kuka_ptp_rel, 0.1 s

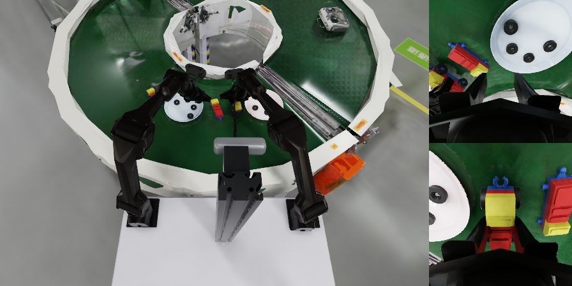R joints 27 138 -123 -3 64 16, 494 -59 46, 27 7 -96, -22 98 1, 31. L joints -23 112 -91 -2 49 2, 455 115 112, 41 -16 -90, 37 93 1, 41. Camera -191 30 936, 47 0 -88, 3 -100 1

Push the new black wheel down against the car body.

R: PTP_REL {A1 0.01, A2 0.00, A3 0.61, A4 -0.01, A5 -0.71, A6 0.03}
R: GRIP(14.8)
L: GRIP(41.6)
